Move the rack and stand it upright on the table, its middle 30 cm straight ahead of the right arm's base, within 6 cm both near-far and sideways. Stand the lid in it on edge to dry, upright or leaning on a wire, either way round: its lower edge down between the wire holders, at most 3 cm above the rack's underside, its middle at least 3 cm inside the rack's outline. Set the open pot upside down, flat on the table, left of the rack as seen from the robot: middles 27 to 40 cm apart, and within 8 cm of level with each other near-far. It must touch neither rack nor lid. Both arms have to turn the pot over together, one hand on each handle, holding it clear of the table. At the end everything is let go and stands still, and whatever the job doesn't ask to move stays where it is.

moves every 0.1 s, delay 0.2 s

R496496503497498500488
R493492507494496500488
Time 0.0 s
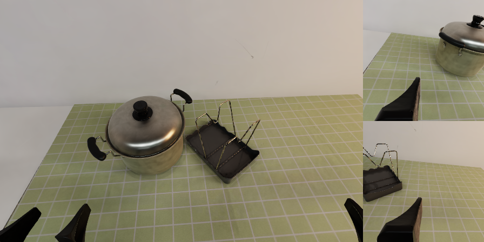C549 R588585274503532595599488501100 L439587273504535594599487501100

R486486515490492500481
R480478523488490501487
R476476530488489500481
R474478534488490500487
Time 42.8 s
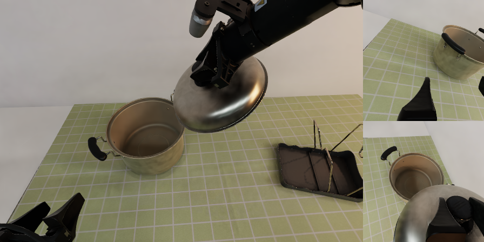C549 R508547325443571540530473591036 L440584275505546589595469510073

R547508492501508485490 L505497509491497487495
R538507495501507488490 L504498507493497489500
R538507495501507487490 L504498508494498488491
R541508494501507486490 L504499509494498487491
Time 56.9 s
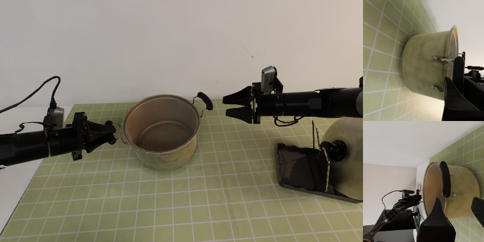C549 R528584336408527527530595507048 L452588319570546555544412517017

L512499492500507497490
L512499492500507497490
R494500508501498500492 L512499492500507497490
R488499516502497500492 L513499492500507497490
R480501520501496500495 L513499492500507497490
R478502519500496501500 L513499492500507497490
R481504514499497501500 L512499492500507497490
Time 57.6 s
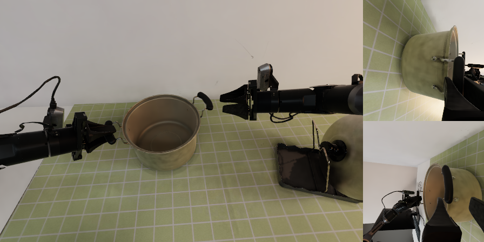C549 R525584340407526526529595510041 L452588319570546555544412517017

R483504510499497501500 L512499492500507497490
R485504508 L512499492500507497490
R486503506498498501500 L512499492500507497490
R490503504 L513499492500507497490
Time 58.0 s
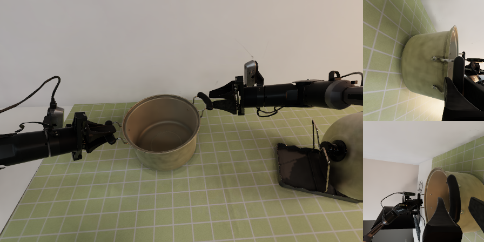C549 R519585345405524522527595512040 L452588319570546555544412517017

R492503503 L512499492500507497490
R493503502499500501500 L512499492500507497490
R492502502 L512499492500507497490
R493502503 L513499492500507497490
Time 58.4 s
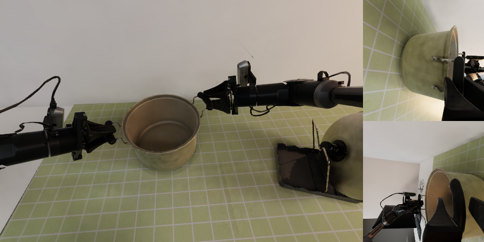C549 R515586346405523520526596512040 L452588319570546555544412517017

R493501503499500501500 L512499492500507497490
R494501504 L512499492500507497490
R496500504499501500460 L512499492500507497490
R498500503499501500460 L513499492500507497490
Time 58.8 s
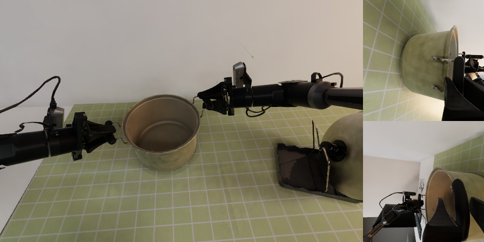C549 R512586346404523518525596512040 L452588319570546555544412517017

R500499503499501500474 L512499492500507497490
R500498502500501500486 L512499492500507497490
R500498502500501500486 L512499492500507497490
R500498502500501500486 L512499492500507497490
